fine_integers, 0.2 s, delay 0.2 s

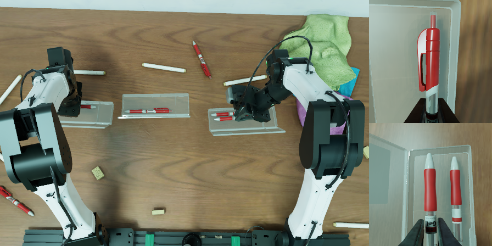R 360 -135 44, -18 55 -82, 98 7 -17, 11. L 392 376 23, 11 24 -96, 99 -3 11, 11. Camera 37 40 930, 32 -2 -95, 1 -100 2
35956,-13517,4438,-17972,-18344,-3703,1070,39182,37597,2340,-21531,-21253,-3813,1079

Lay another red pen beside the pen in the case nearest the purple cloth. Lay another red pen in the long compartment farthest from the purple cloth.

35343,-13068,4386,-17722,-18067,-3842,0,39411,37452,2030,-21579,-21129,-3884,0
